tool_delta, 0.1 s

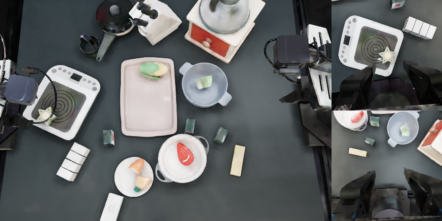R 232 574 205, -39 92 0, -1 0 100, 54. L -317 661 181, 37 93 -2, -5 0 -100, 53. Camera 787, -1 97 26, 100 1 0

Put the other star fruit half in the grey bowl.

R500500500500500500500 L490499509501494499501
